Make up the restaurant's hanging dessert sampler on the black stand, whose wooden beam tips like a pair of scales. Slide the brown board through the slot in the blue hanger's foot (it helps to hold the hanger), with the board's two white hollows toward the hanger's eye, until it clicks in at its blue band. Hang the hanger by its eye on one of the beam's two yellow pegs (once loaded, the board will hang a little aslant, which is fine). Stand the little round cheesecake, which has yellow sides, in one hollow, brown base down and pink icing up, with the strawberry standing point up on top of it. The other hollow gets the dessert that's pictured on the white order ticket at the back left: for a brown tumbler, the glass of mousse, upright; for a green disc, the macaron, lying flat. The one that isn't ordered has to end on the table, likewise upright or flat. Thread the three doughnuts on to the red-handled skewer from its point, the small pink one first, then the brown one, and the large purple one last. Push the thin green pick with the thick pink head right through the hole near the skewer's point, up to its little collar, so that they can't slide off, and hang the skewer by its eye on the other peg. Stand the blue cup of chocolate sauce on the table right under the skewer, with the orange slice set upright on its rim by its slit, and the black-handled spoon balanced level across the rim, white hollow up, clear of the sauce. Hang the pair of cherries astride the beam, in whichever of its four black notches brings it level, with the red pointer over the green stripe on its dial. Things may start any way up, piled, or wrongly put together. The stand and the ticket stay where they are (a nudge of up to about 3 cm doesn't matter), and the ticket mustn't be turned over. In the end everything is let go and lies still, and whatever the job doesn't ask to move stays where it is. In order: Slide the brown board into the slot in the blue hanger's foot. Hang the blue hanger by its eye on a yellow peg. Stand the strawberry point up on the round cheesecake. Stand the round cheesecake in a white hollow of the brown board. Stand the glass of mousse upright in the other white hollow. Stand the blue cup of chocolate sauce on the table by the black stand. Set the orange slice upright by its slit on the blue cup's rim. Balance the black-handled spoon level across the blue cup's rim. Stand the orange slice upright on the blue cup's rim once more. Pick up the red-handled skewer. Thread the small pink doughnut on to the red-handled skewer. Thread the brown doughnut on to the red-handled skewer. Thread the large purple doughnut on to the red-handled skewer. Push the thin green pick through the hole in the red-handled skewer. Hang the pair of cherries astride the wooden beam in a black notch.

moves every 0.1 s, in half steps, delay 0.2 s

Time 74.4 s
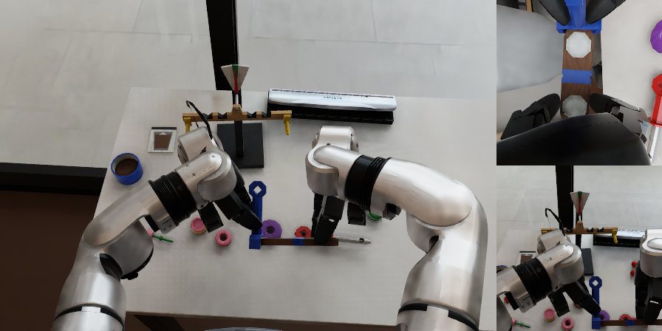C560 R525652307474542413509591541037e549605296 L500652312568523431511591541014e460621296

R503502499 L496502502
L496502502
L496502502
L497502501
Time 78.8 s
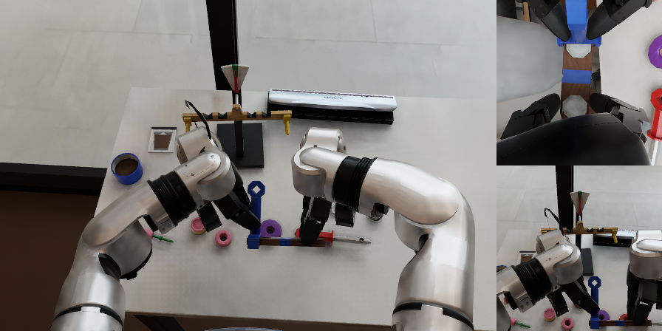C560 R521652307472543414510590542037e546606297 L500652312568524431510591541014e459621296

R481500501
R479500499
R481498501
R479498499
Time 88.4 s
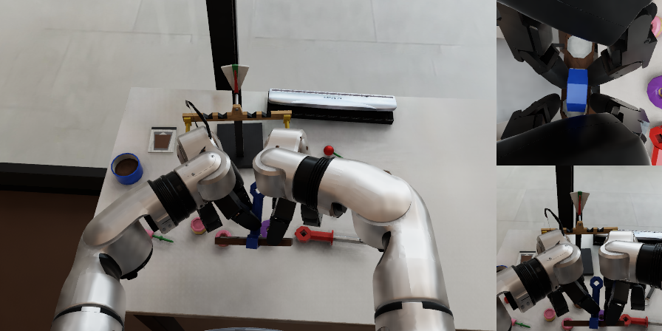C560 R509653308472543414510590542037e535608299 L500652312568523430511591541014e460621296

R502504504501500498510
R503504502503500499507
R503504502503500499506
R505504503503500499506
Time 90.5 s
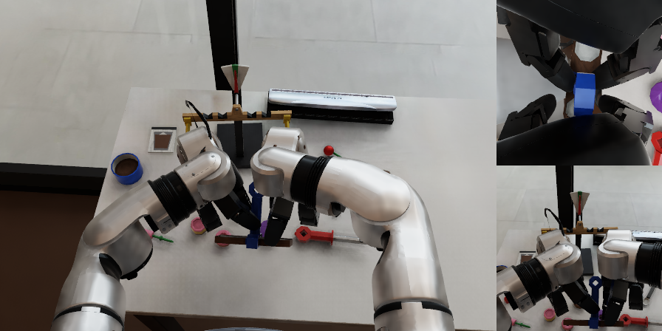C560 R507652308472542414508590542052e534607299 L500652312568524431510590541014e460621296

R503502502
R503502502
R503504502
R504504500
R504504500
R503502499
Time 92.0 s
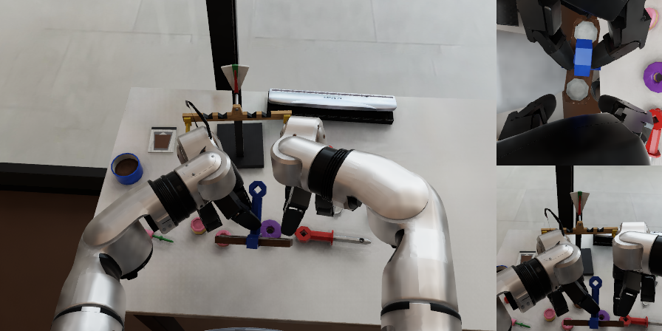C560 R516650312470545416508589545052e542605297 L500652312568524431510591541014e459621296

R601488467581510515493 L447490520569484501490e426518475
R595482472588508517494 L447486522576484501490e440540460
R598474483593508515490 L444482525581482501490
R597468492598508516492 L442480531587482502490
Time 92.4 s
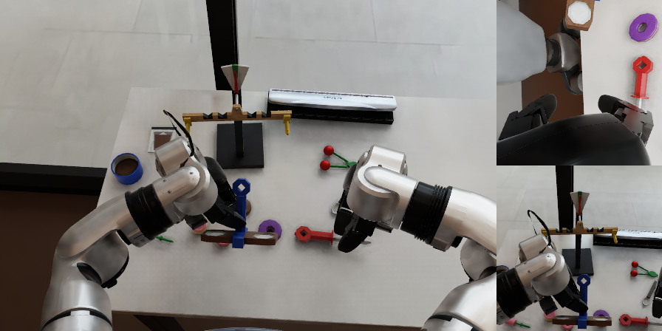C560 R536651306460568439509569572051e566607283 L493652313572541443506577563014e451624292

R596458498602508516489 L436476534589480503490
R597448508607508514492e504498303 L437476532589480503490
R591436526602506509491e479510346 L439474545584482503490
R589438527590504502494 L442472559581484504490
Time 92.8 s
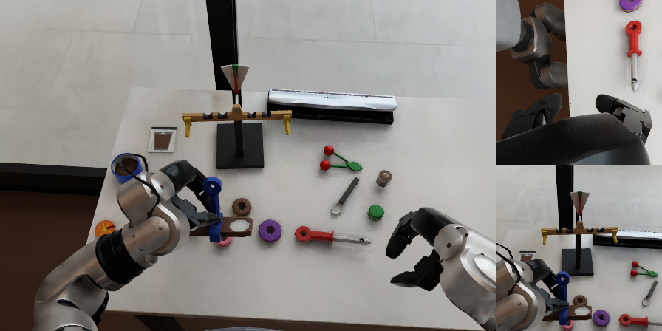C560 R552655297450581470512541591042e579612253 L484651316576558470499547588014e444633283

R555460516553500496500 L461476579555490505490
R528482503522498494500 L480482590530496504490
R509492501504498493500 L492494581510498503490
R506498497 L494506561
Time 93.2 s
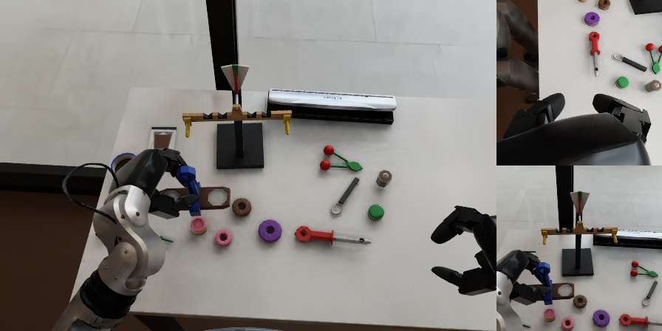C560 R566647299443581515517494598034e574615230 L476648325577564505490505599014e445643271

R505500496 L496510530
R505502496 L497508512
R503502495 L497504501
R504502493
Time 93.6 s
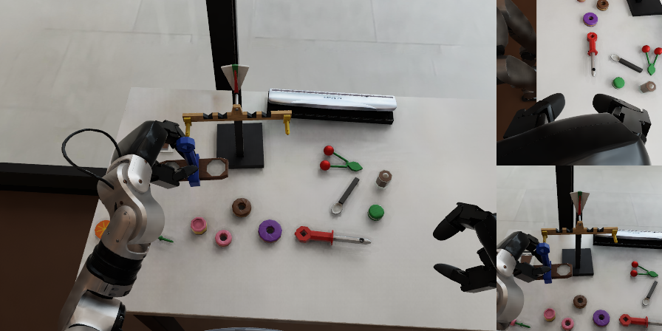C560 R566646300444581517515491598034e574615230 L475647337576564508488501599014e448641277

R504502493
R504502493
R503502495
R503502495
R504502493
R504502493
R503502495
R505502496
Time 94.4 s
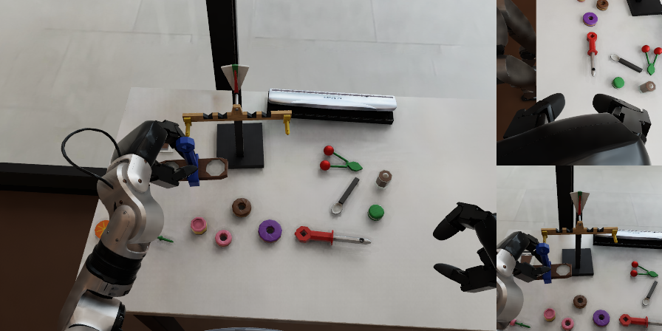C560 R566646300444581517515490598034e574615230 L475647337576565508489501599014e448641277

R503502495
R504502493
R504502493
R504502493
R506502494
R505502496
R504502493
R504502493
R504502493
R503502495
R503502495
R505502496
R505502496
R505500496 L501502505500496500490
R505500496 L500502512500492500490
R502502497 L501502514497490501490
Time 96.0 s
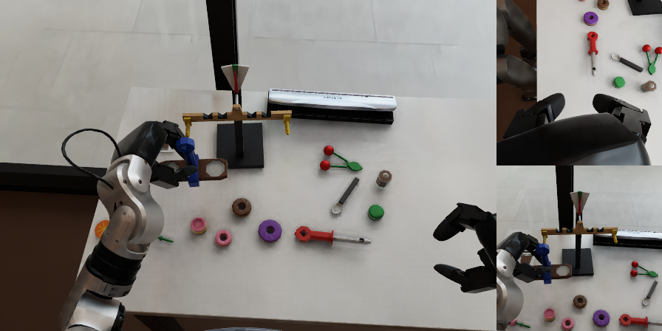C560 R566646300444581516515491598034e574615230 L474647337576565508489501599014e448641277

R502502497 L500500516497492501490
R502502497 L502500517
R502502497 L501502514
R502502497 L502502508
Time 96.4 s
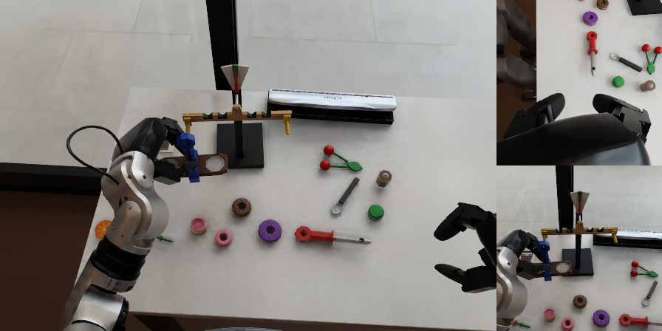C560 R566646300444581517515490598034e574615230 L474648339575566511484501599014e449640279

R502502497 L502500504
R502502497
hold
hold
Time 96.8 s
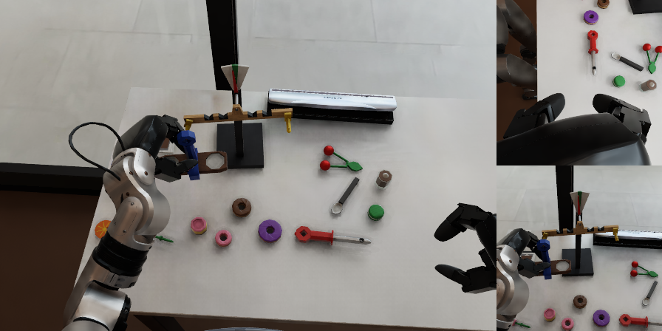C560 R566646300445582516515491598034e574615230 L474648340574566511484501599014e449640279

hold
hold
hold
hold
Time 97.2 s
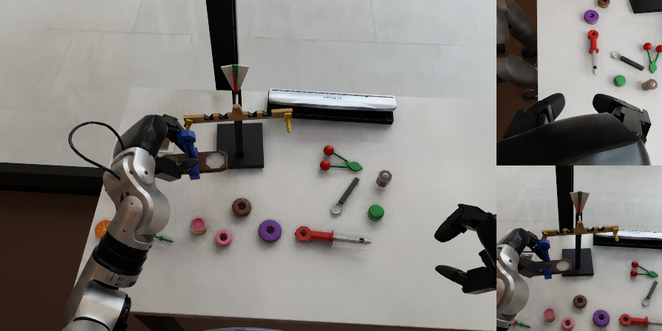C560 R567646300445582516515491598034e574615230 L474648341574566511484501599014e449640279

L500500507
L500500512
L500500512
L502500513
L501500514
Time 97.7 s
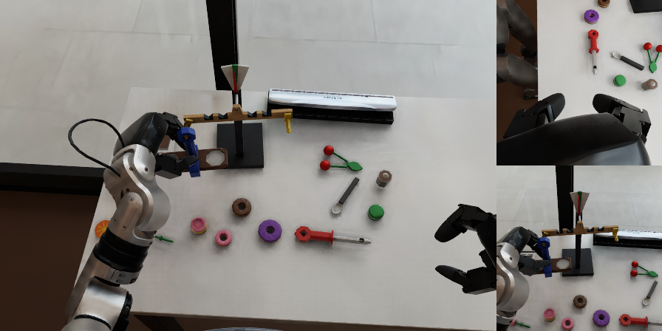C560 R567646300445582516515491598034e574615230 L474648342575565512483502599014e450639280

L502500513
L500502507
hold
hold
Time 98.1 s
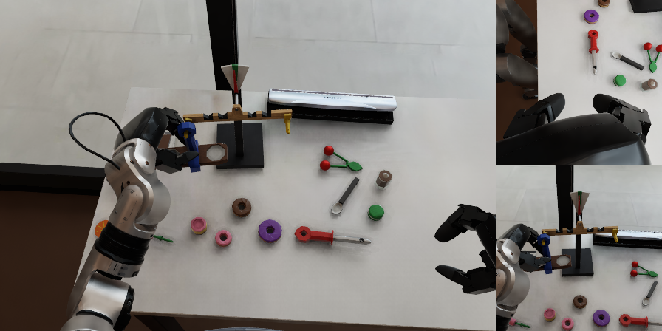C560 R567646300445582516515491598034e574615230 L474648344575565512483502599014e451638282

hold
hold
L503504499
L504510500
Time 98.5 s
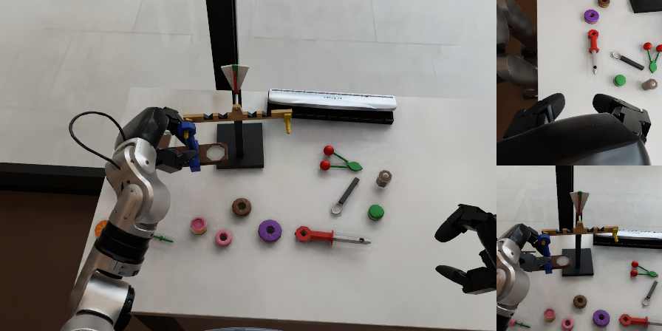C560 R567646300445582516515491598034e574615230 L474648344575565511483502599014e451638282

L504512500
L503516499
L504518498
L504516498
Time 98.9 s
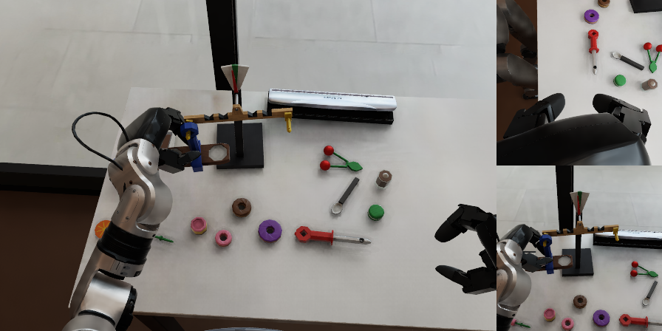C560 R567646300445582516515491598034e574615230 L475649345575565512484501599014e451639282

L501510498
L501506498
L501506498
L499504497
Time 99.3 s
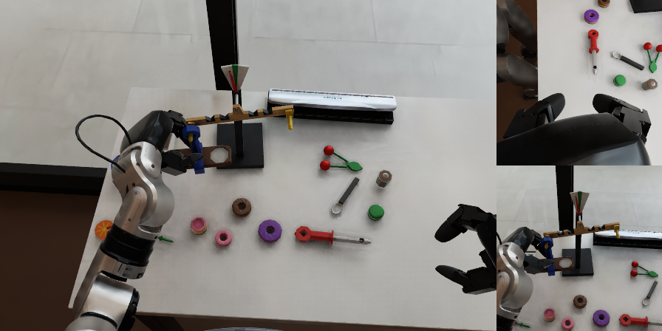C560 R567646300445582516515491598034e574615230 L476650345575565512484501599014e452639281

L499504497
L499504497
L499504497
L499504497
L499504497
L499504497
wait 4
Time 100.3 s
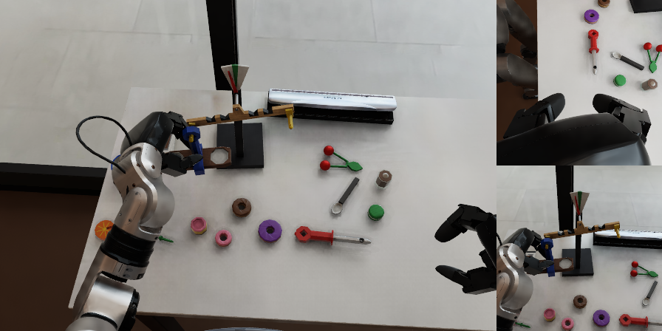C560 R567646300445582516515491598034e574615230 L476651344575565512484501599014e452640281

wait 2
L500500500501502498519
L500500500501502498519
L499498502501500498516
L497498501500498500510
L497498501500498500508
L497498501500498500506
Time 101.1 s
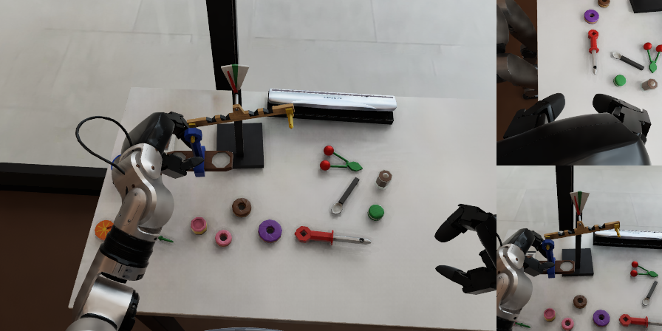C560 R567646300445582516515491598034e574615230 L476651344575565511485501599021e452640281

L499500502500498500506
L499500502500498500505
L499500502500498500505
L499500502500500500505
L499500502500500500505
L499500502500500500505
L480494498500498500505
L463488497500498500505
L453482493500500500505
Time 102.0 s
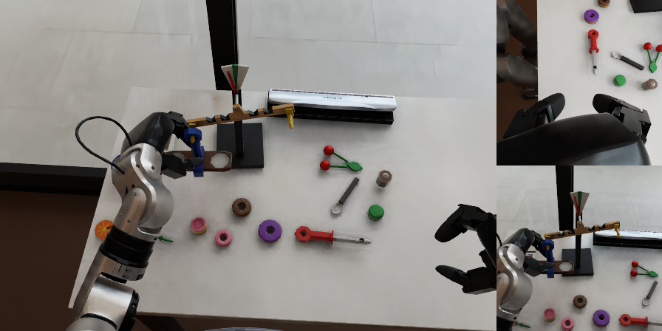C560 R567646300445582516515491598034e574615230 L476651344575565511484501599023e451640280

L454480491500502500505
L454486491500506504505
L451494492501508510505
L456508493502516520506
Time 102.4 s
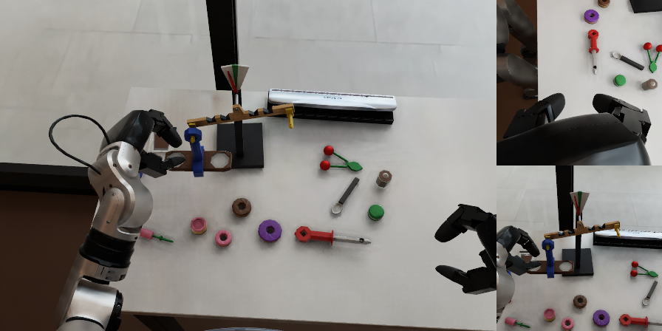C560 R567646300445582516515491598034e574615230 L468648343574566511484501599023e446639279

L460522493503522527506
L464530495501526533507
L466532494502526536507
L466534494502526536508
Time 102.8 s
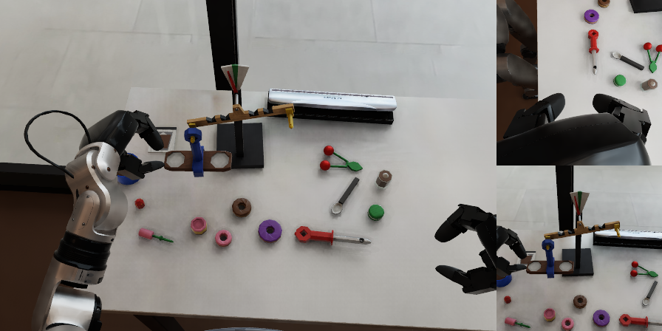C560 R567646300445582516515491598034e574615230 L460650342566575505494498600024e441637277

L464534495503526534507
L464532495503524534507
L468526495503520530507
L472522497502514524506
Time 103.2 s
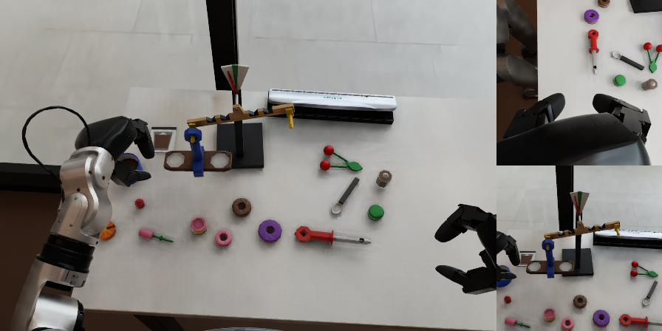C560 R567646300445582516515491598034e574615230 L454655341549587497511497599027e436635275

L479514499501508514506
L480512498500506512506
L479508499502506513506
L477508500502506513506
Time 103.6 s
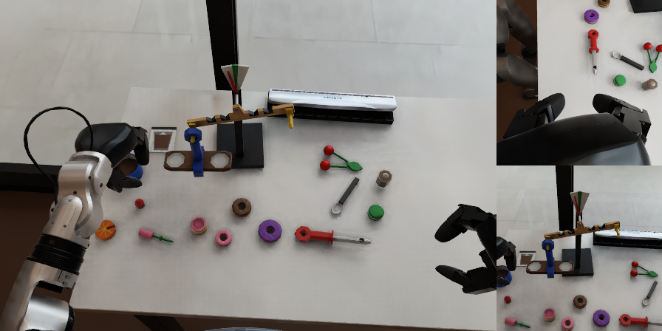C560 R567646300445582516515491598034e574615230 L451659341537593494521498598029e434633274

L478512498502506513506
L479510499502506513505
L479508499502504513505
L484504500500500507505
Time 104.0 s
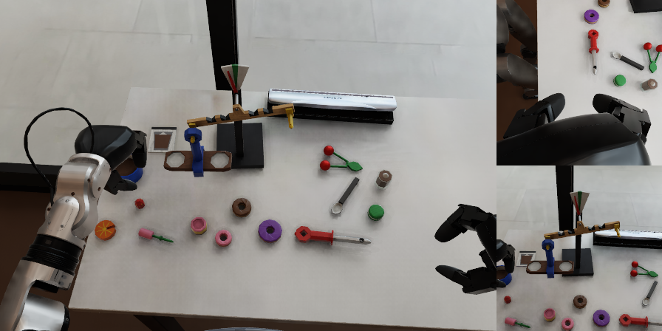C560 R567646300445582516515491598034e574615230 L449661341529595493527498596030e433632274

L487500502501498503505
L490498501500496500505
L490498501500496500505
L490496501502496501505
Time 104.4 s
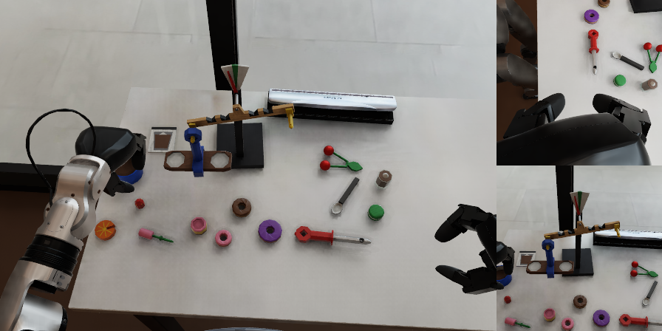C560 R567646300445582516515491598034e574615230 L448662340525596493529500596030e433632274

L490496501502498501505
L490496501502498501505
L490496501
L492498502
L492498502
L492498502
L493498500
L493498500
L493498500
L495498501
L495498501
L495498501
L495498501
L495498501
L495498501
L495498501
L495498501
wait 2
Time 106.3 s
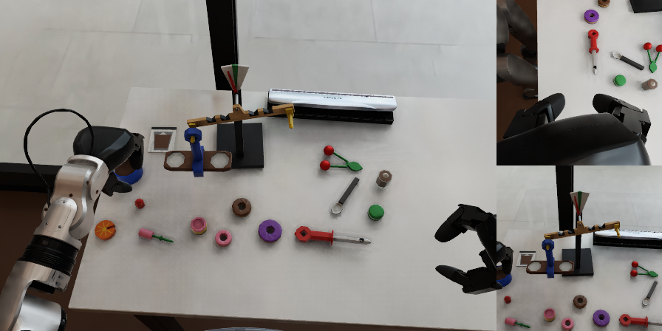C560 R567646300445582516515491598034e574615230 L447661340525597493529499596030e432632274

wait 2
L501514482
L502526469
L504524470
L506518482
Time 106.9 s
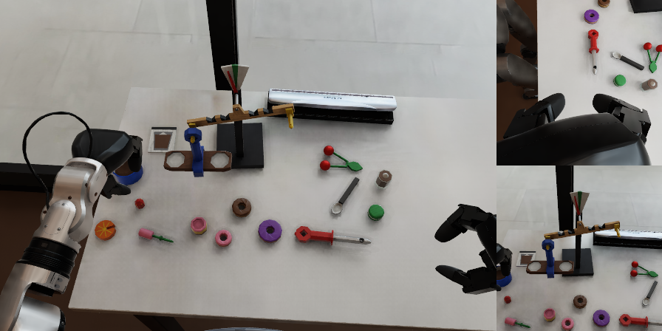C560 R567646300445582516515491598034e574615230 L447662340525597493528500596030e432632273

L506520490
L506524490
L508520491
L506518494
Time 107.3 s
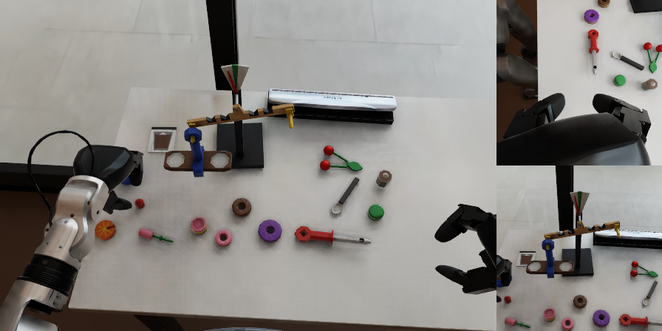C560 R567646300445582516515491598034e574615230 L447667335525597494528499596031e431634269

L506518497
L508522498
L506522497
L506522497
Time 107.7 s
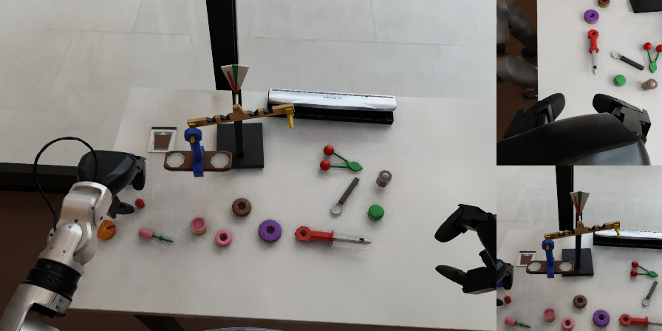C560 R567646300445582516515491598034e574615230 L447670334525597494528498596031e432635268

L506518497
L506514497
L505508496
L505506496
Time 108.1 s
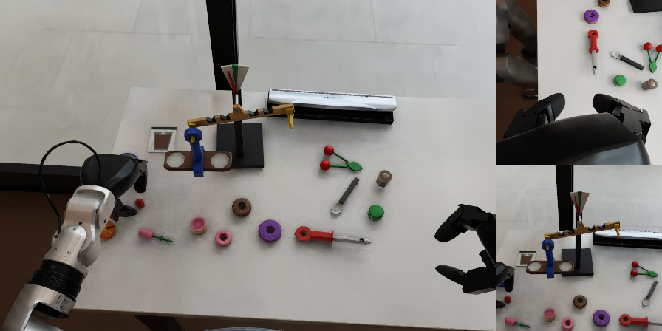C560 R567646300445582516515491598034e574615230 L447672334525597494527499596031e433636268

L506504497
L506504497
L506504497
L506504497
L506504497
L505504499
L504502498
hold
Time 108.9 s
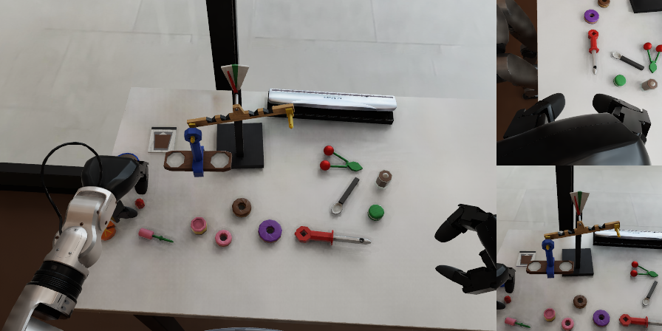C560 R567646300445582516515491598034e574615230 L448673334525597494528499596031e433636268

hold
hold
hold
L502500501500500500468
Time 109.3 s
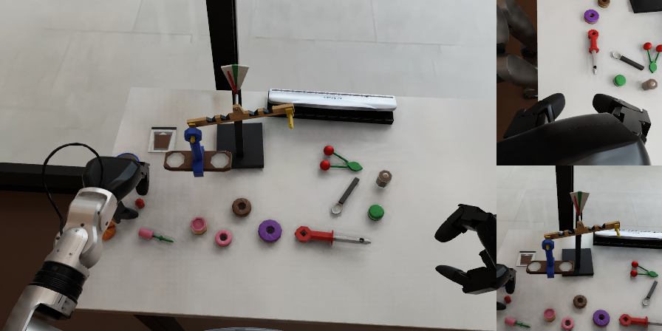C560 R567646300445582516515491598034e574615230 L448673334525597493528499596031e433637268

L500500500500500500468
L500500500500500500478
L500500500500500500490
L500500500500500500490
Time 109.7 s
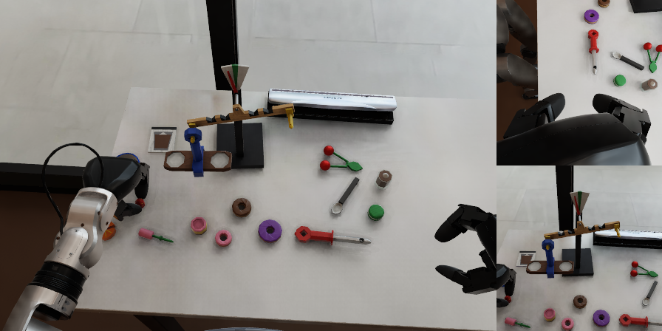C560 R567646300445582516515491598034e574615230 L448673334525597494528499596014e433636268

L500500500500500500490
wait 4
L500476500
L501454498
L516444481500508500490
L533448464499518497490
L549460448499526497490
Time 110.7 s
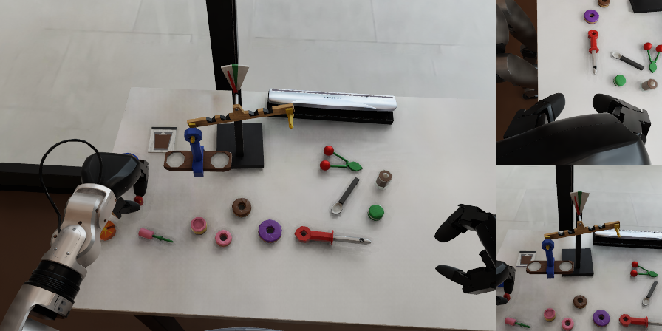C560 R567646300445582516515491598034e574615230 L449669333524597493530500595014e432636267

L557466446501530498490
L551476453501526498490
L556484468503530499490
L559494479500534500490
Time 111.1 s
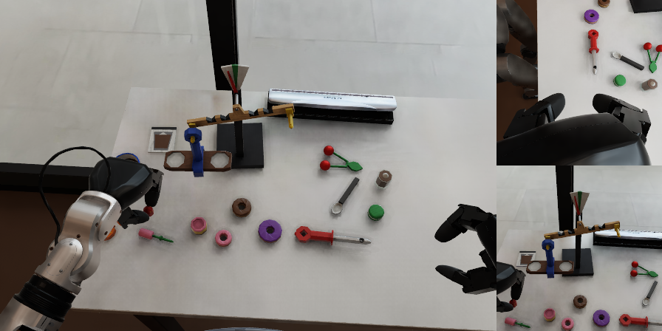C560 R567646300445582516515491598034e574615230 L456663325523597489544500590014e429634263

L548500486500526500490
L542504499498524499490
L540506507498522499490
L538508511498522499490
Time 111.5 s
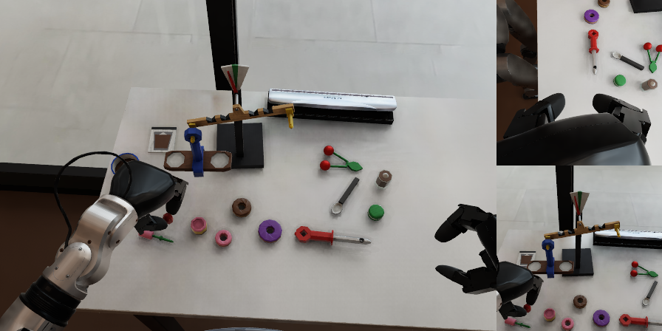C560 R567646300445582516515491598034e574615230 L465661321521597486558499581014e429634264

L531512507498516499490
L520508505498510499490
L517508503498508499490
L515508502498506499490
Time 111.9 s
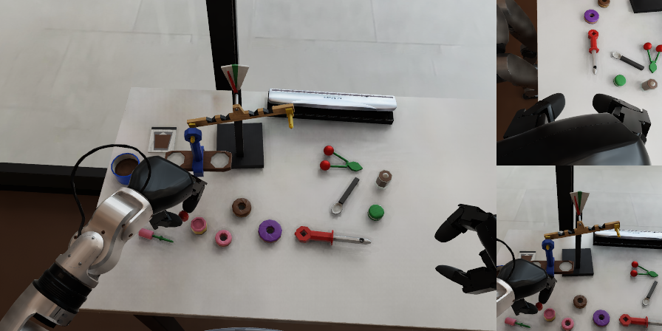C560 R567646300445582516515491598034e574615230 L471662323519597484567498574014e431635267

L515508502498506499490
L515508502500506500490
L514508504500506500490
L514508504
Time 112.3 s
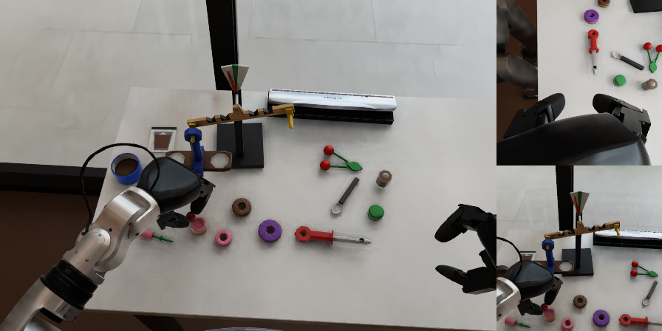C560 R567646300445582516515491598034e574615230 L474664323519597483570499572014e432635269

L508504502
L503502502
hold
hold
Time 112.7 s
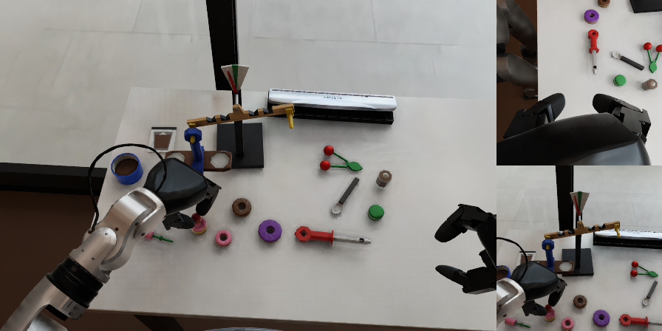C560 R567646300445582516515491598034e574615230 L476665323519597482572499569014e433636270

hold
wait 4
L500506500
L500512500
L500514500
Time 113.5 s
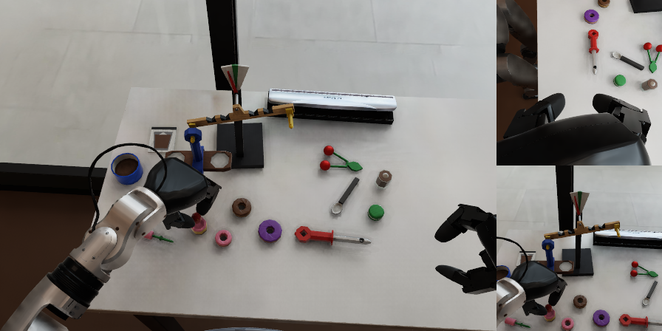C560 R567646300445582516515491598034e574615230 L476665323519597482572499570014e433636270

L500518500
L499520497
L499520497
L499514497
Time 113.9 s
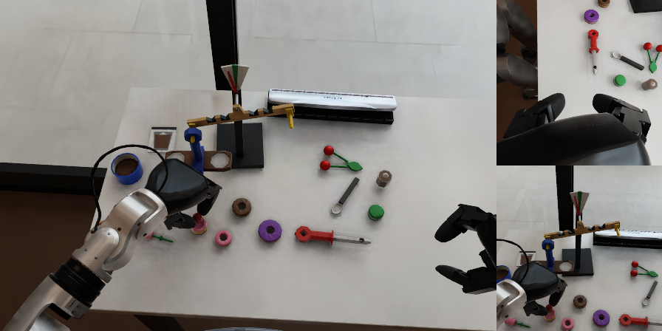C560 R567646300445582516515491598034e574615230 L476667324519597483572498570014e434636270

L499508497
L498504496
L499504497
L499504497
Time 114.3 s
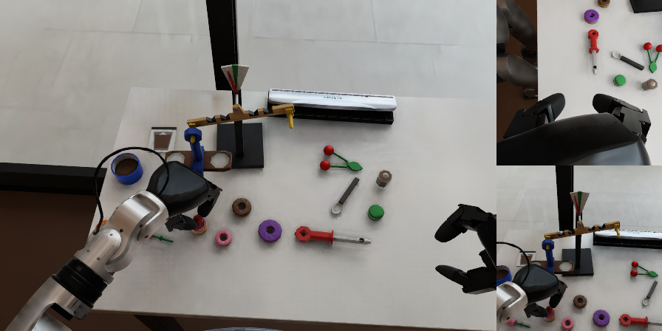C560 R567646300445582516515491598034e574615230 L476669324519597483572498570014e434637270

L499504497
L499502497
L499502497
L500502496
L499502497
L499502497
L500502496
L499502497
L499502497
L500502496
L499502497
L499502497
L500502496
L499502497
L499502497
L499502497
L499502497
L499502497
hold
L499502497
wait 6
L499502497499502502520
L499502497499502502520
L498502499500500500516
L501496503501500498510
L501494505501500498508
L501494505503500499507
